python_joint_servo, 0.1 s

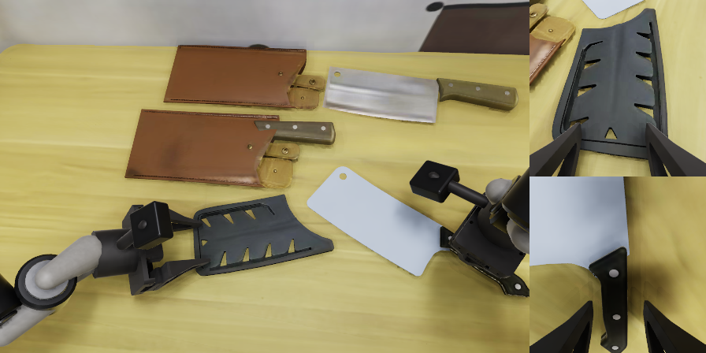R joints -37 46 -55 -113 10 88 -39, 380 -200 30, -6 -9 -99, 80 -60 1, 40. L joints -12 76 -47 -107 30 -15 -34, 363 175 19, 28 -79 -54, -94 -33 0, 51. Camera 252 55 552, 38 6 -92, 7 -100 -3
right.servo_j([-0.649, 0.795, -0.962, -1.965, 0.173, 1.536, -0.680])
right.gripper.move(0.040)
left.servo_j([-0.214, 1.320, -0.812, -1.868, 0.525, -0.260, -0.601])
left.gripper.move(0.051)

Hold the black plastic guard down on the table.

right.servo_j([-0.625, 0.780, -0.963, -1.947, 0.157, 1.507, -0.668])
left.servo_j([-0.191, 1.298, -0.807, -1.840, 0.504, -0.276, -0.593])
